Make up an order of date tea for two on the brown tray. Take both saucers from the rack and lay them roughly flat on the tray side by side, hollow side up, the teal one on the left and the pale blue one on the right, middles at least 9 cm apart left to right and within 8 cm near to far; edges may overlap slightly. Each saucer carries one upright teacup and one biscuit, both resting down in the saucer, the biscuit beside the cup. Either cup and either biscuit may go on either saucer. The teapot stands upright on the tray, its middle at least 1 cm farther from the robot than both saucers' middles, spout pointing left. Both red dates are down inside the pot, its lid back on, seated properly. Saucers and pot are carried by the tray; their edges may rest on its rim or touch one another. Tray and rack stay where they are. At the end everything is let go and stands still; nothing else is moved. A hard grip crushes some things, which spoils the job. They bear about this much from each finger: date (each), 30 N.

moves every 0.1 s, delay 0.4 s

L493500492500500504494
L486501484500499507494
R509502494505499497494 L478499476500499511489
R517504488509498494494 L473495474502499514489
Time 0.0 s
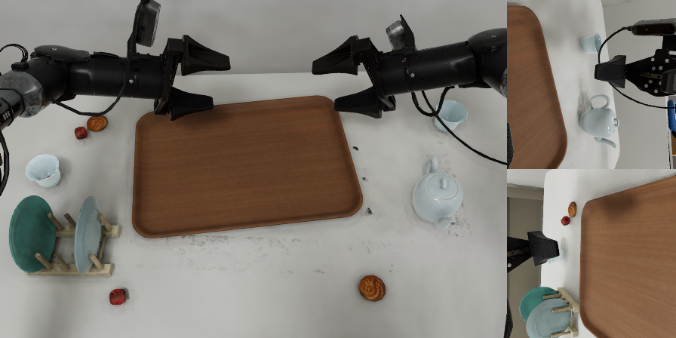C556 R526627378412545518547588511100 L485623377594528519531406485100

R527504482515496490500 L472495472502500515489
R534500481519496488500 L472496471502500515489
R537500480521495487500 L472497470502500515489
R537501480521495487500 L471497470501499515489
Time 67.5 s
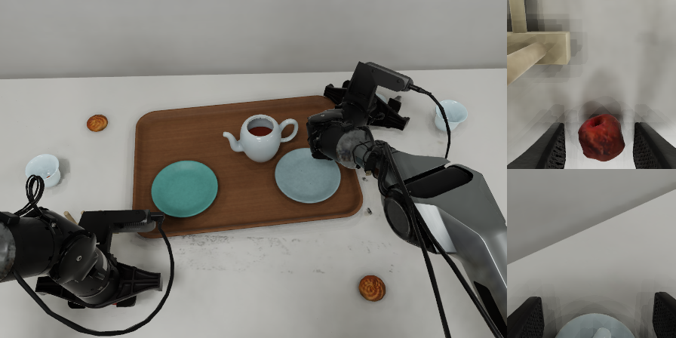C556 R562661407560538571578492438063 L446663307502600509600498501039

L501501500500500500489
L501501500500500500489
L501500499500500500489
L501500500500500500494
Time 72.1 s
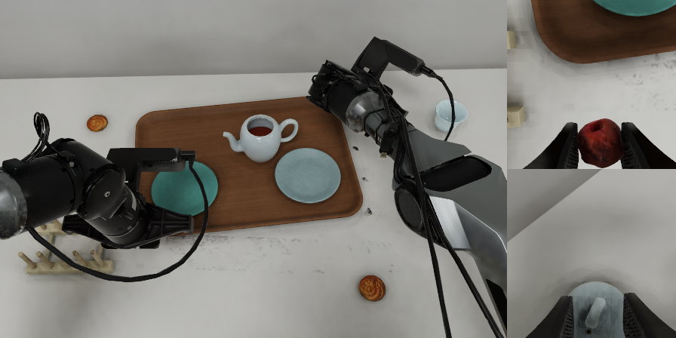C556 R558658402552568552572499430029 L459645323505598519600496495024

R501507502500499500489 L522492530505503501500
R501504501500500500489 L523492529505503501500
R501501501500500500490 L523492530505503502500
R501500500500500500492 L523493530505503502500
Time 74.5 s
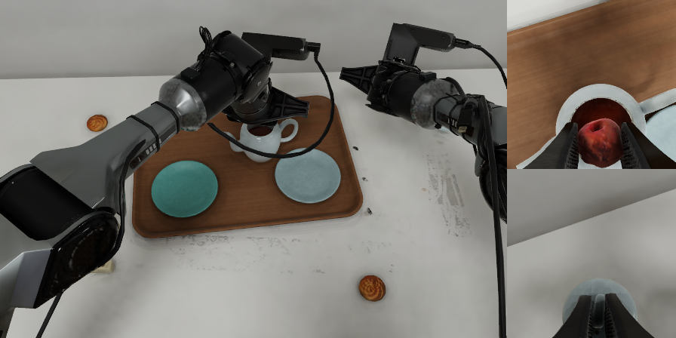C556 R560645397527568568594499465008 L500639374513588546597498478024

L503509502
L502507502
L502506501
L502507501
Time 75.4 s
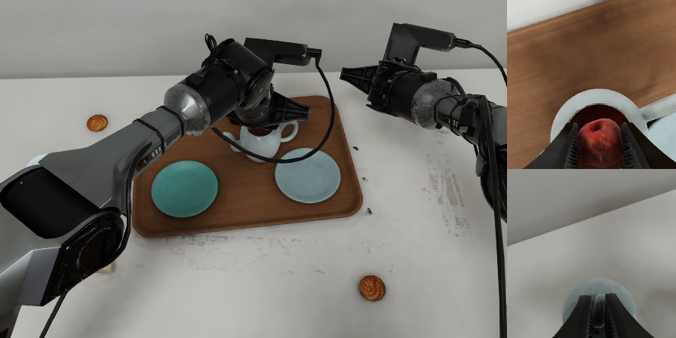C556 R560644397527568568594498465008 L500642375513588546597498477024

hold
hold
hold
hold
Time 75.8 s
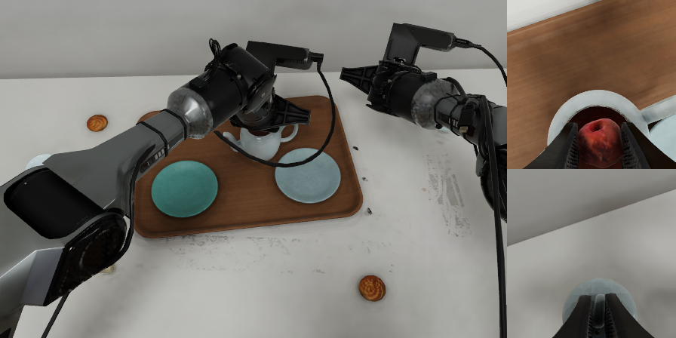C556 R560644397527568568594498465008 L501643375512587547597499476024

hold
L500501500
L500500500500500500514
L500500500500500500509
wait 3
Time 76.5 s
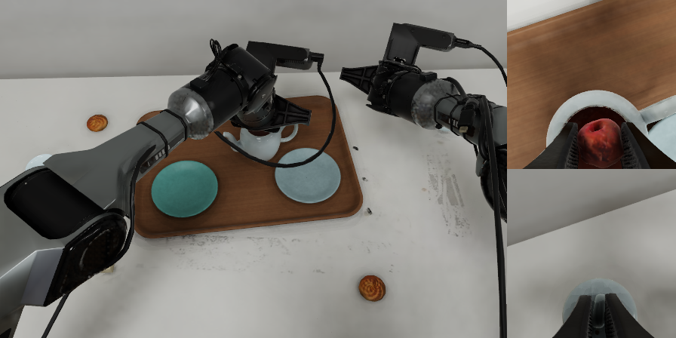C556 R560644397527568568594498465008 L501643375512587547597499476027

hold
hold
L499489497
L498478494
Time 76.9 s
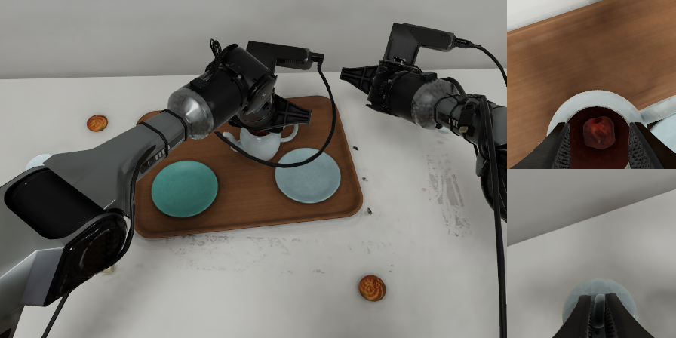C556 R560644397527568568594498465008 L501643375512587547597499476034

L492468493500500500522
L486460492500499500522
L474473497499499500511
L464488502498499500500
R490498495 L456501506497498501500
R480495490 L455505508497498500500
R470493484500499500500 L458503509
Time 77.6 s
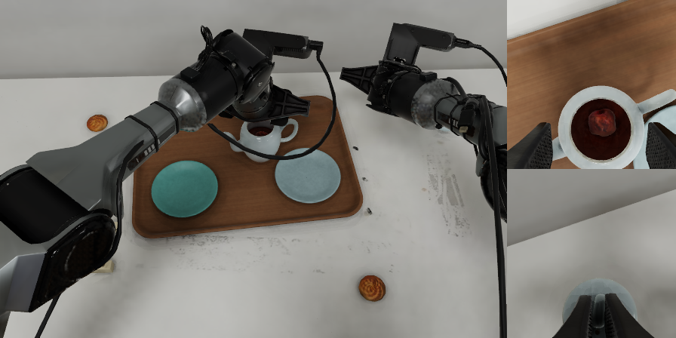C556 R560644397527568568594498465008 L499635374512587548597499477054

R465491481 L460501509499499499500
R466491479 L460501510499499498500
R468491479499501499500 L460501509499498498500
R469492478 L460501509499499499500
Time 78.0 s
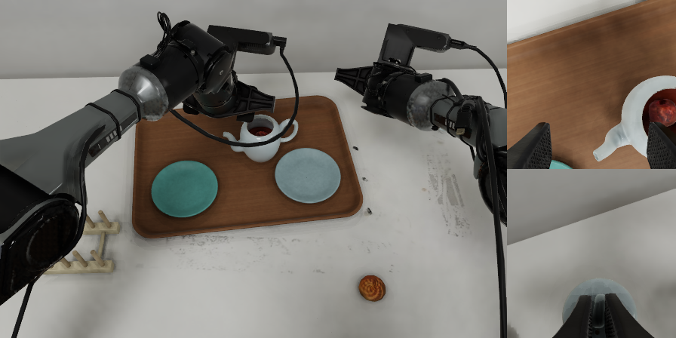C556 R555644396525568569594500466008 L485637375508589545598501479055

R469493478499501500500 L459501509499498499500
R469493477 L460501509
R469493478 L460502509499499499500
R469493478498502500500 L460502509499499499500
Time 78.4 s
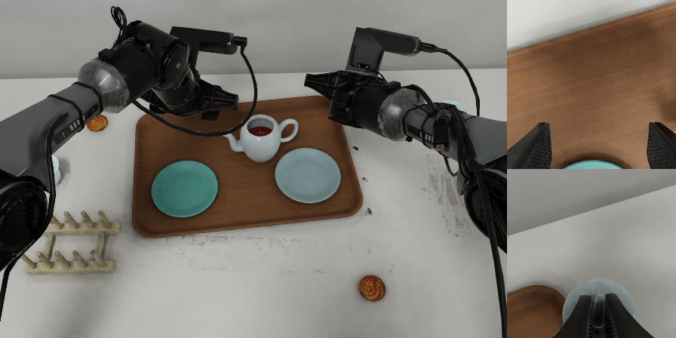C556 R542640390523567570595499469008 L471639378508590542598501481055

R468492479 L460502509499498499500
R467489480499501500500 L459504509
R466490480 L460507509498499499500
R466491480 L459509508497499499500
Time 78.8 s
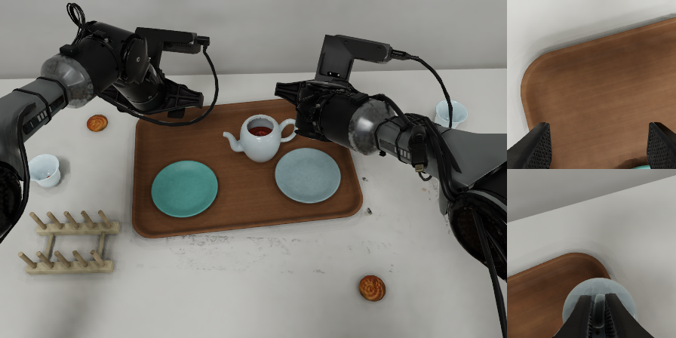C556 R530638383522568570595499470008 L457642381506591541599501483055

R467493480 L460509508497499499500
R470497480499501499500 L462507507498498499500
R474500482 L468505506
R479501486 L474504505498499499500
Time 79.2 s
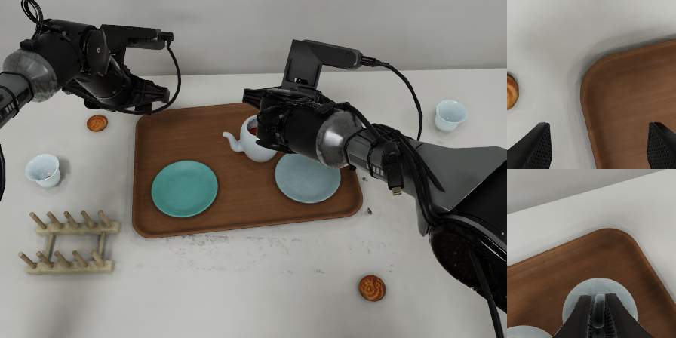C556 R518633376521568570596501470008 L443644384505592540599501486055

R489502491 L484501504
R492503493498501498500 L488501503
R492504493498501498500 L489500502
R492503494498501498500 L488501502
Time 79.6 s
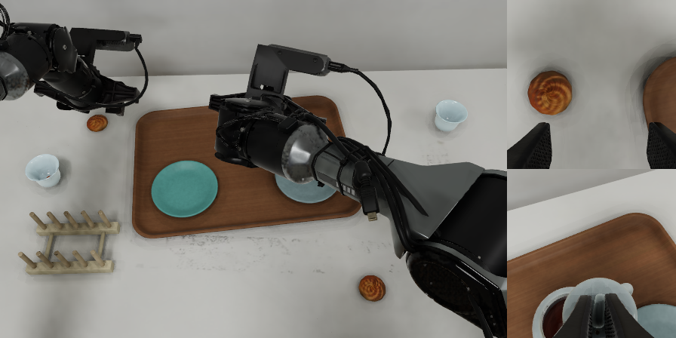C556 R506630371520567571596502471008 L430647387504592538599501488055

R492504494498501498500 L488500501498499499500
R493504494498501498500 L490500501
R494504494498501498500 L491500501
R494504495498500497500 L491500501
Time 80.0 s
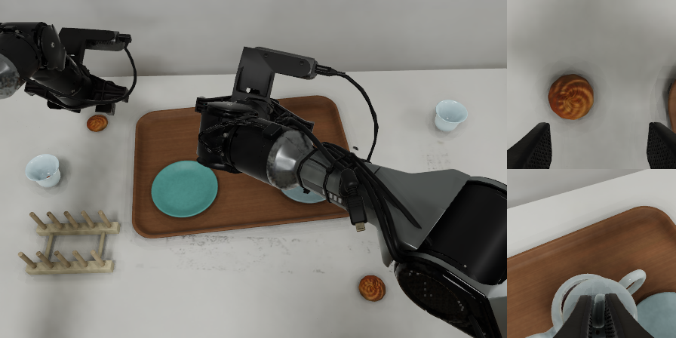C556 R502629368520567571596502471008 L426648388504593537599501488055

R494504495498500497500 L491500501
R497505496 L494499501
R500506497 L497498500
R501506499 L500498500
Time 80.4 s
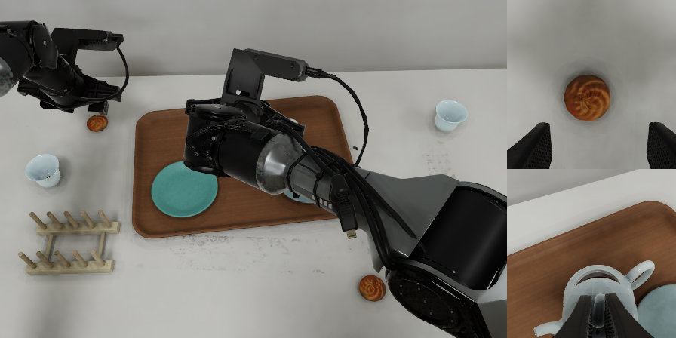C556 R499628367520568571596502471008 L423649389503593536599501489055

R502506499 L500498499
R502506499 L500498499
R502506499 L500498499
R501505499 L500498500
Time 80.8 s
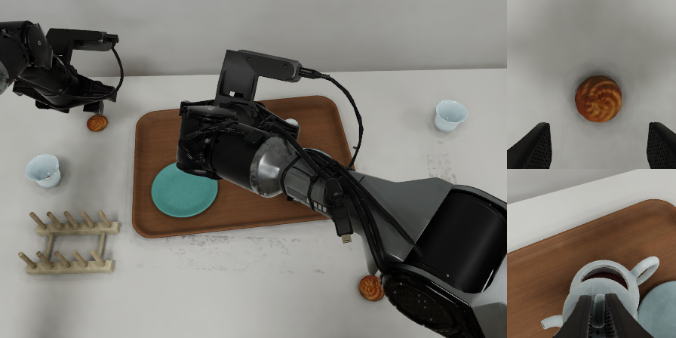C556 R498628366520568571596501472008 L421649389503593536599501489055

R501503499
hold
hold
hold
L500508503
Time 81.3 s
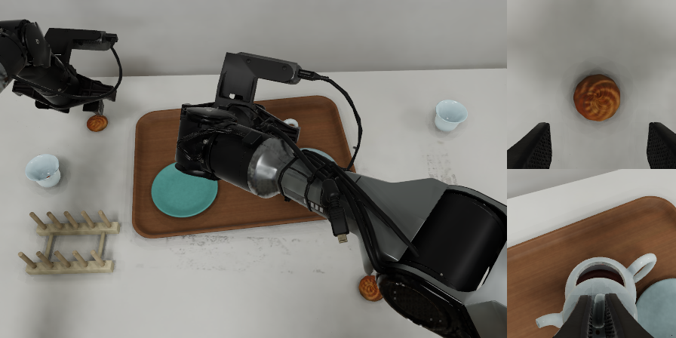C556 R498630366522568570596499471008 L421649389504593536599500489055

L500516506
L501525510
L501530513
L501527514
L501523513
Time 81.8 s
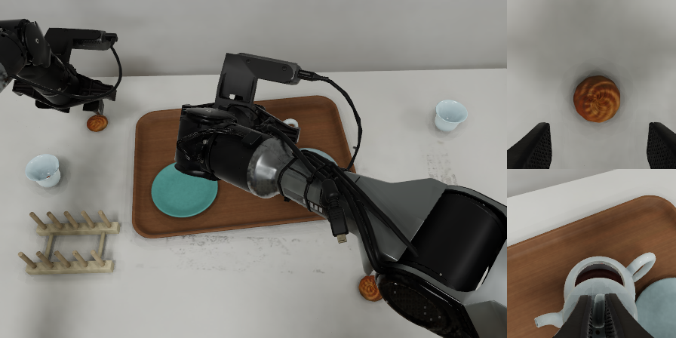C556 R498630366522568570596499471008 L421650389505593535599499489055

L502516511
L502511510
L501505508
L501501506
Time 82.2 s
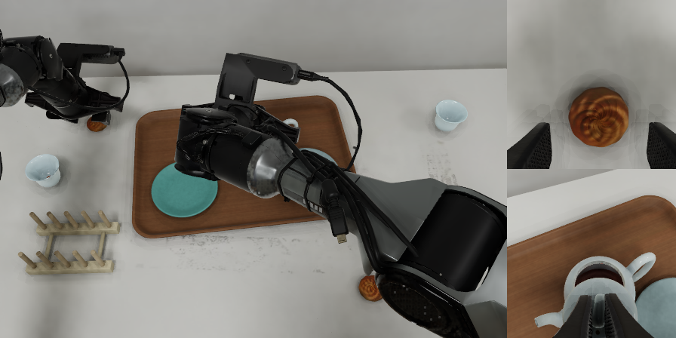C556 R498630366522568570596499471008 L421660391505594534599499489055

L501498504
L501499504
L501499504
L501499503
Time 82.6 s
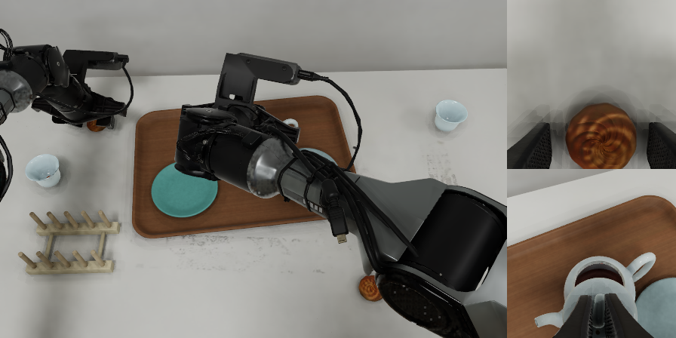C556 R498630366522568570596499471007 L421664393504594534599499489055

R502505509 L501499503501500500494
R505510519 L501499502501500500494
R505516524501499500500 L501499501500500500489
R507520527 L501500500500500500489
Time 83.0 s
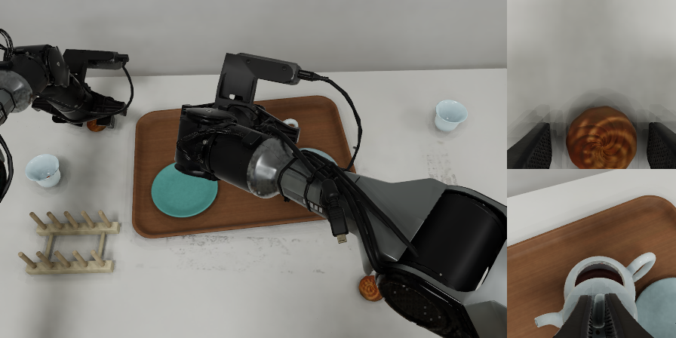C556 R498630366522568570596499471007 L421664394504594535599499489055

R504521520 L501500500500500500489
R500519513 L501500499500500500489
R498511507502499502500 L501494499500500500489
R498506505 L501488499500500500494
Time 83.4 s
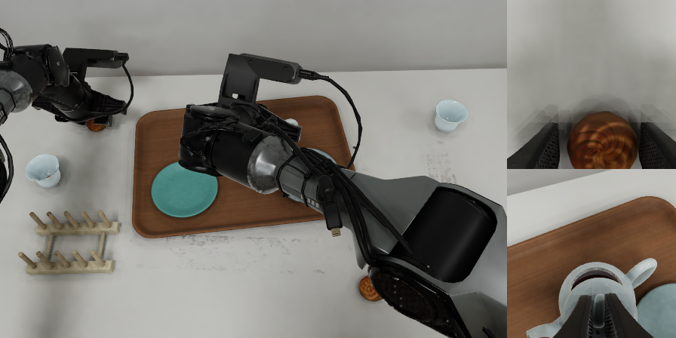C556 R500634369523569569596497471007 L421664394504593536599499489044

R500505504 L501482499500500500494
R500505504 L500478499500500500494
R501506504 L500476499500500500505
R501506503 L500478499
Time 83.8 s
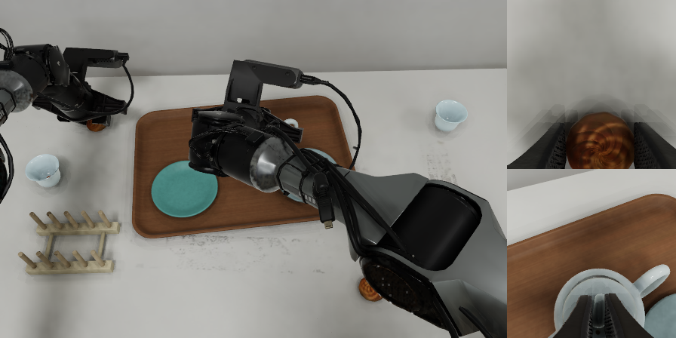C556 R500639372522568570596498471007 L421664394504593536599499489038

R501506503 L499483499
R501506504 L500485499
R501506504 L499485499
R501507503 L499484499
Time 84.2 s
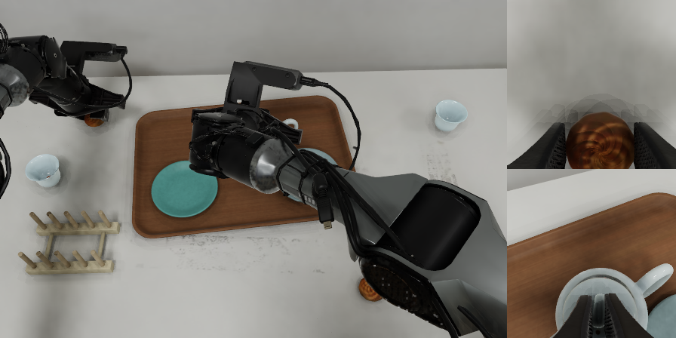C556 R500639372522568570596498472007 L421660394505593535599499489038

R501508503 L499483499
R501508503 L499486499
R501508503 L499489499
R501508503 L499491499
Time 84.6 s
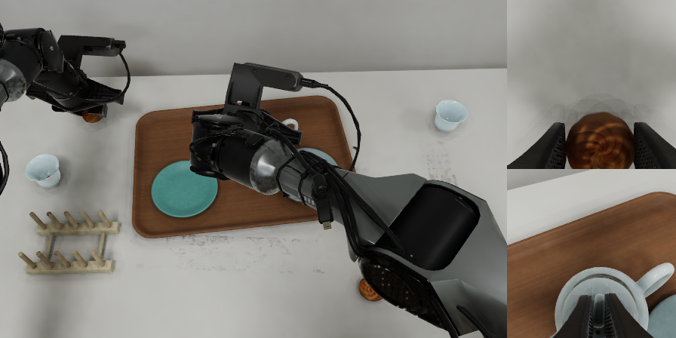C556 R500640373522568570596499472007 L422657394505594535599499489038

R501508503 L499492499
R501508502 L499492499
R501508502 L499493500
R501507502 L499496500
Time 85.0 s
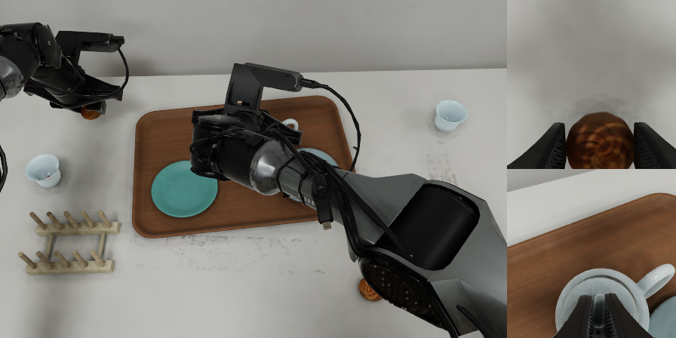C556 R500640373522567571596499471007 L422655394505594535599499489038

R501506501
R501506500
R501505499
R501505499
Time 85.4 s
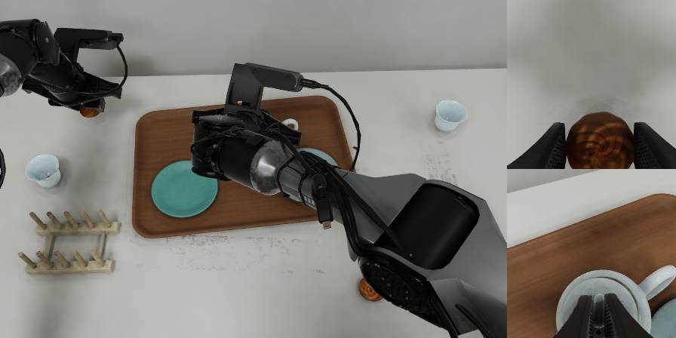C556 R500640373521567571596500472007 L422653394505593535599499489038

R501505499
R501505499
R501504499
R501504499
R501504499
R501504499
R501503499
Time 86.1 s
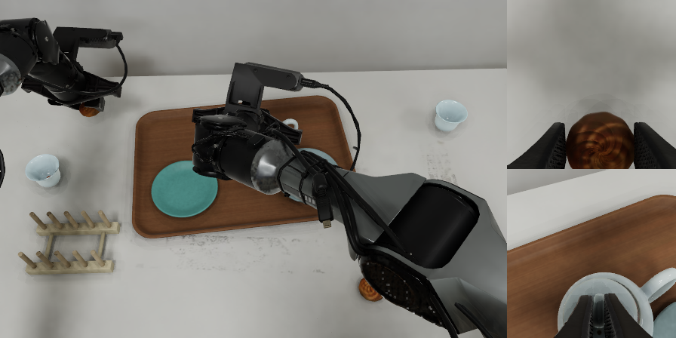C556 R500640374521567571596500472007 L422653394505593535599499489038

R501503499
R501503499
R501503499
R501503499
R501502499
R501502499
R501502499
R501502499
R500502499
R500502499
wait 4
R500499500
R500496500
R500493500
R500490500
R500488500
R501486500
R502488500
R502491500
R502491500
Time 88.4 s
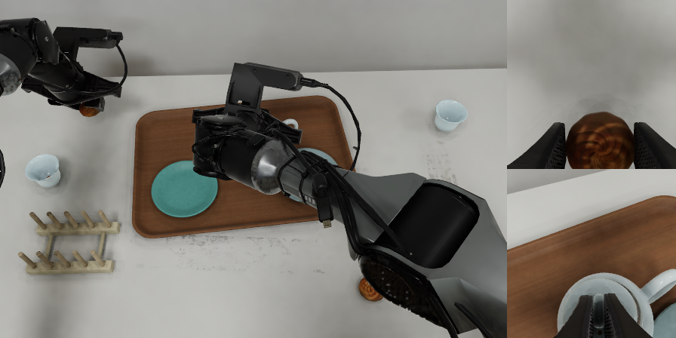C556 R500640374521567571596499473007 L422653394505593535599499489038

R502490500
R502491500
R502491500
R502491500
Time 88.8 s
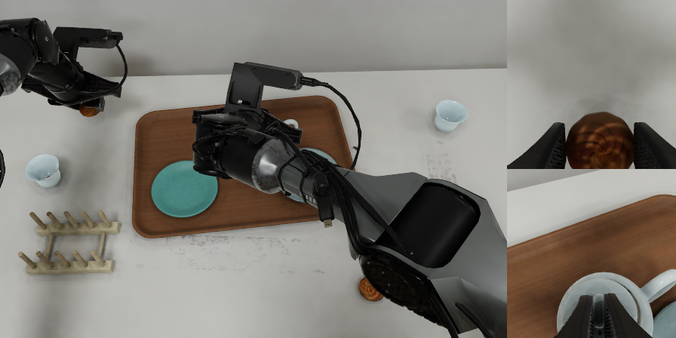C556 R500640374520568571596499473007 L422653394505593535599499489038

R501491500
R498487502502501502500
R497485503503501502500
R498486503503501502500
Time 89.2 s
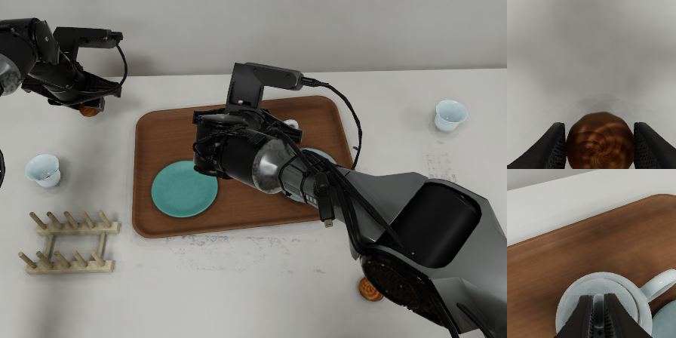C556 R501641373521568570596498473007 L422653394505593535599499489038

R498486502503500502500
R498487503503500501500
R498488503
R499488503
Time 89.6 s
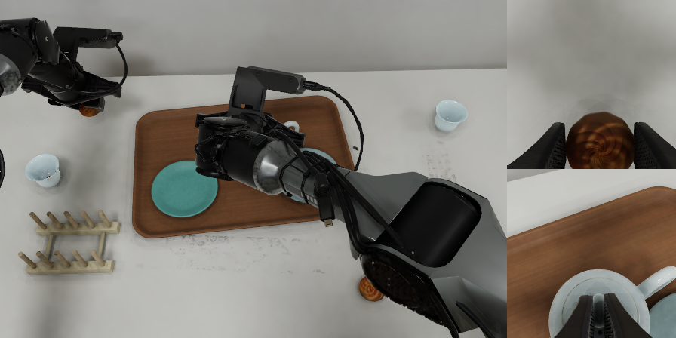C556 R501642373522569569596498472006 L422653394505593535599499489038

R498489503
R498490503
R498491503
R500497501
R501503499
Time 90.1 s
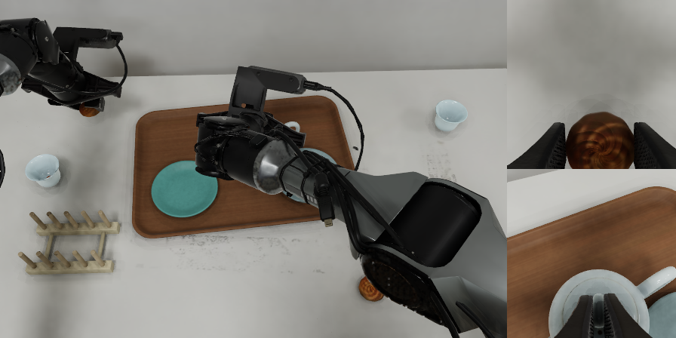C556 R502642373522569569596497471006 L422653394505593535599499489038

R500505499
R501505499
R501505499
R501504499
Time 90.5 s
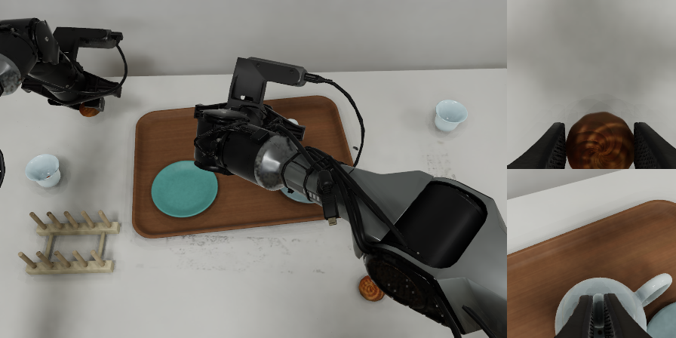C556 R501638374521567571596500472006 L422653394505593535599499489038

R500504499
R500504499
R500503499
R501504499
R500503500
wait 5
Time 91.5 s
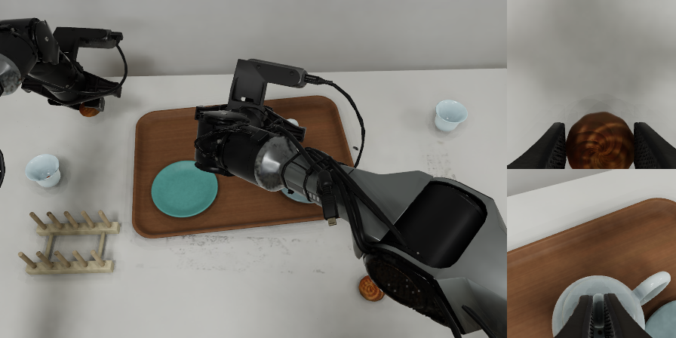C556 R501639373522567571596499472006 L422653394505593535599499489038

hold
R499500500
R499501500
R499504500
R499505501
R499506501
R499506501
R499504501
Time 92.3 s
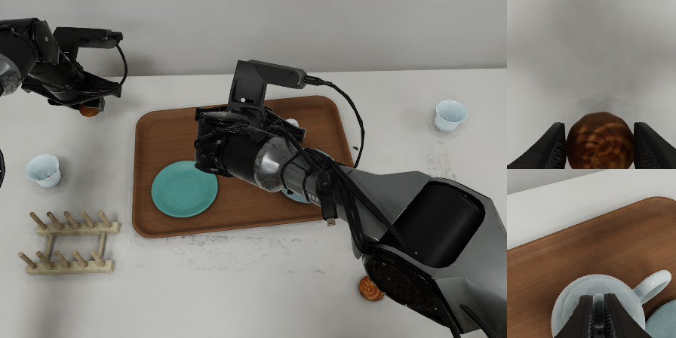C556 R501640373522568570596499471006 L422653394505593535599499489038

R499502500
R499502500
R499502500
R499502500
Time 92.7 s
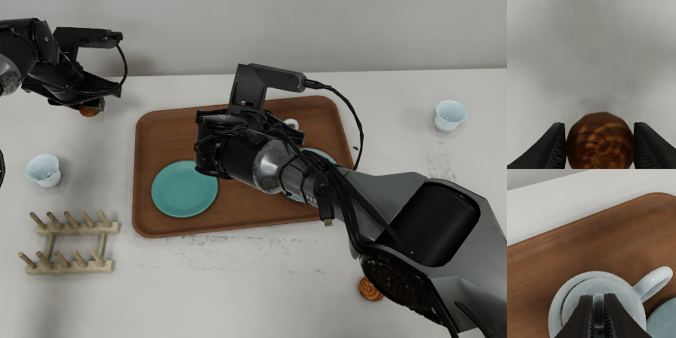C556 R502641374522568570596499471006 L422653394505593535599499489038

R499502500
R499502499
hold
hold
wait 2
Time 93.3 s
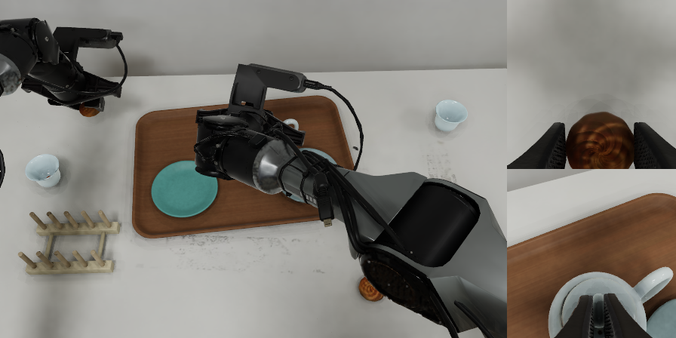C556 R502641374522567570596499471006 L422653394505593535599499489038

hold
hold
hold
R501501500499500500518
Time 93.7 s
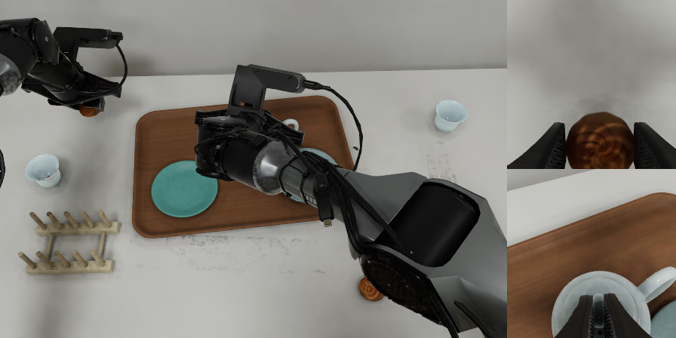C556 R501642374521567571596499472006 L422653394505593535599499489038

R501500500499500500518
R500500500500500500510
hold
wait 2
R499489496
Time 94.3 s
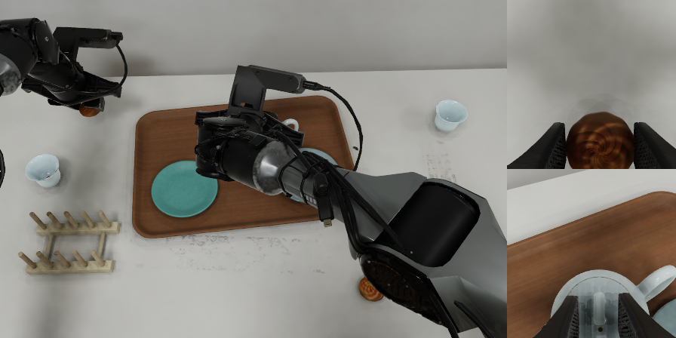C556 R501642374521568571596499472023 L422653394505593535599499489038

R498479491
R503474482498499500532
R507472474496498500532
R515485468492497500518 L508500492500502500500
R520497466490496500500 L517501484500504500500
R523506466489495500500 L525501479501506500500
R521509467489494502500 L532499478502508500500
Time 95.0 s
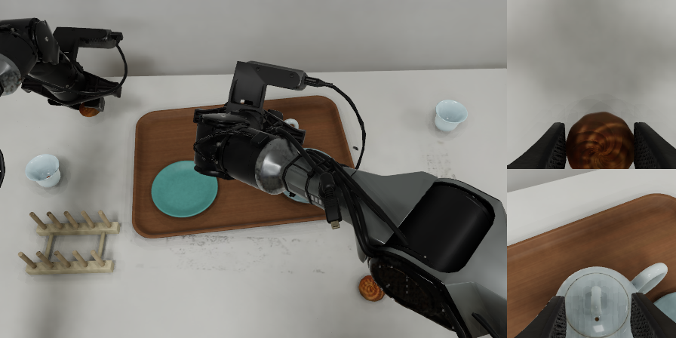C556 R501637370520569570596499472045 L422653394505593535599499489038

R520508468489494503500 L534498477503508500500
R522508469489495503500 L534498476503508499500
R522508469489494502500 L534499476503508499500
R522508468489494502500 L534499476502509499500
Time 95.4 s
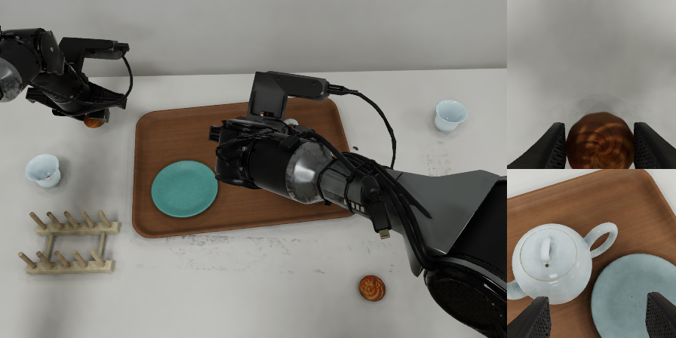C556 R508636358519576562597495476055 L426654387506594533599499486038

R522508468489494502500 L534499476502508499500
R522508468489494503500 L535499475502508499500
R522508468489494503500 L535499475502508499500
R522508468489494503500 L534500475502508499500
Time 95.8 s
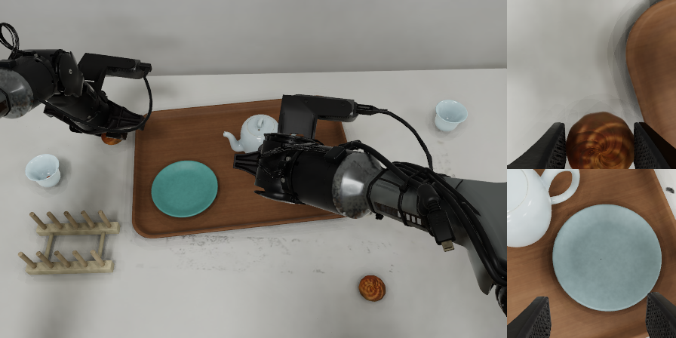C556 R516639347515584552598494482055 L436654378508594533597499478038

R522509468490495503500 L534500474502508499500
R522509468490495503500 L534500474502508499500
R521509468489494503500 L533501474502507499500
R521509469489494502500 L533501475501507499500
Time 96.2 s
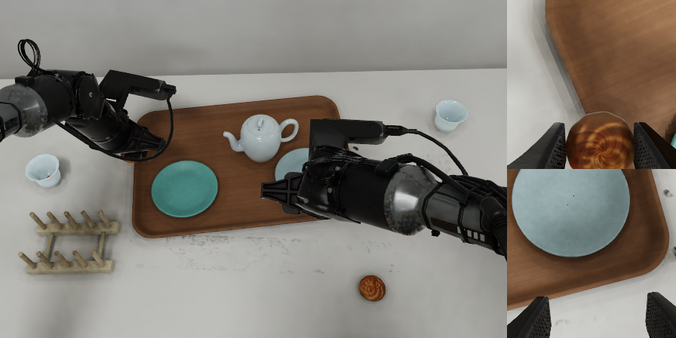C556 R524643335510591541599494489055 L446655368511594532595499469038

R513505480493496502500 L522500484501504499500
R511504482494496502500 L519502487502504499500
R511504483495497503500 L518505487502504499500
R512504482494497503500 L519506487502504500500
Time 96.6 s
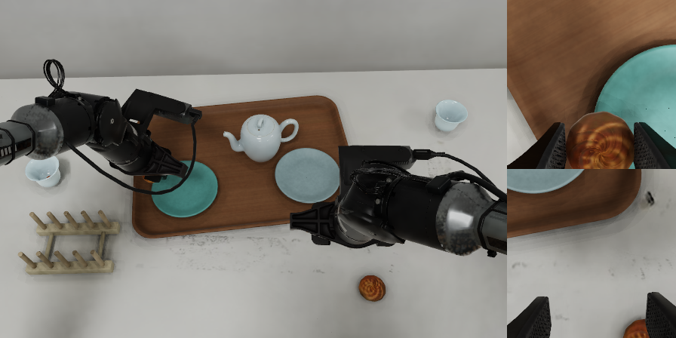C556 R533646323507595529600494496055 L457655358515594531592499460038

R508503488496498502500 L514504492501503500500
R506502491497498502500 L508505497
R505501492498498502500 L505506500
R505501491498498502500 L504508501
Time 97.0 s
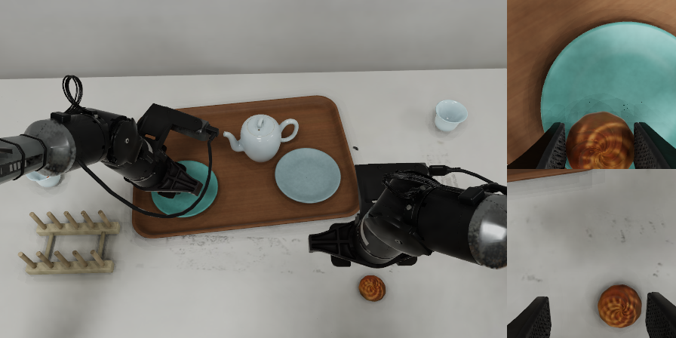C556 R538648316505598521600495500055 L463656352517594530590498456038

R505501493498499502500 L504510500
R504501494498499502500 L503511499
R504501495 L503512499
R503501494498499501500 L503512499
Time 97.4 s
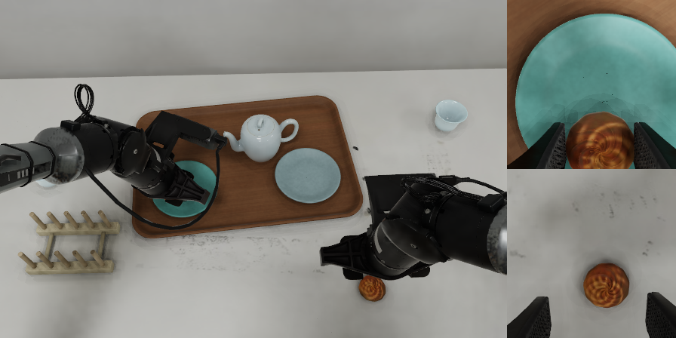C556 R540649312504599516600496503055 L465657351517594531589499454038

R503501495 L503512499
R502500497 L502510499
R501500499 L502507499
L502506499
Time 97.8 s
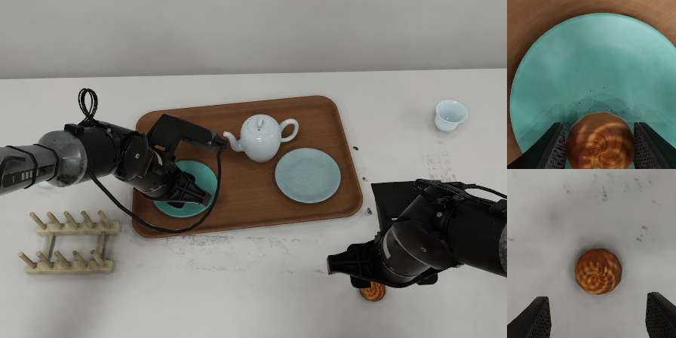C556 R542650309503599513600497504055 L465659351518593531589499454038

L502505499
L502505500
L502505499
L501503500
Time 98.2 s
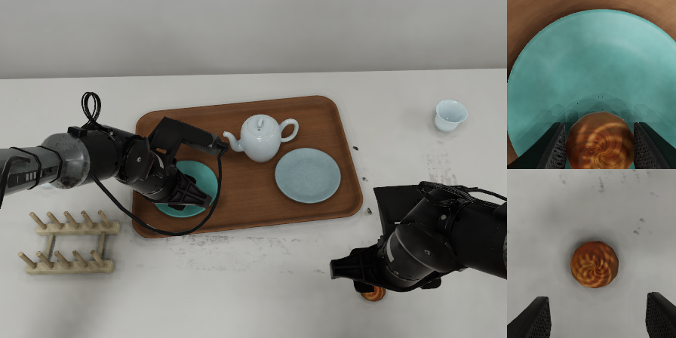C556 R543650308503599512600497505055 L465661351518593531589499454038

hold
hold
hold
R500508501
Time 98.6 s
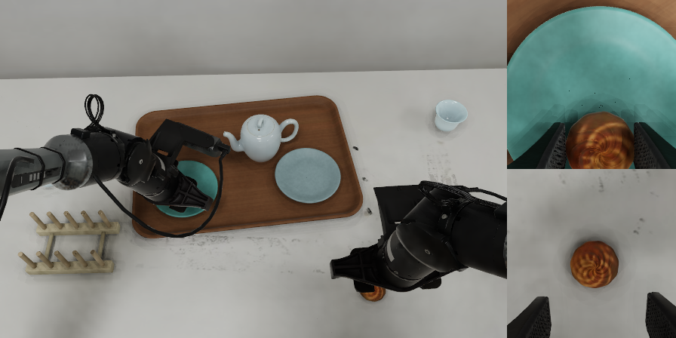C556 R543650308502599512600497504055 L466662350518593531589499454038

R500517503
R500527504
R501534505
R501532504 L500500500500500500514
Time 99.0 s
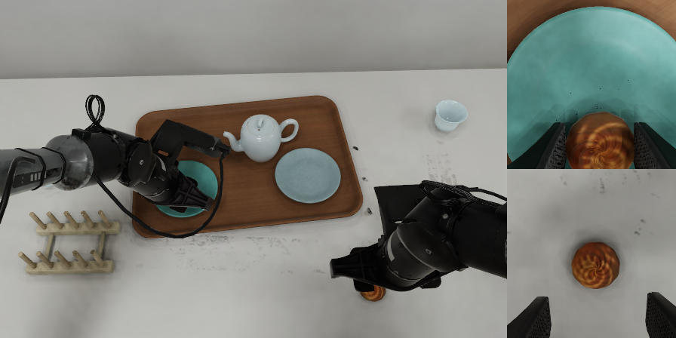C556 R543650308502599512600498504055 L466662350518593531589499454038

R501529504 L500500500500500500511
R501523503 L499489498500500500505
R501519502 L498477496
R501512501 L493465495500500500527
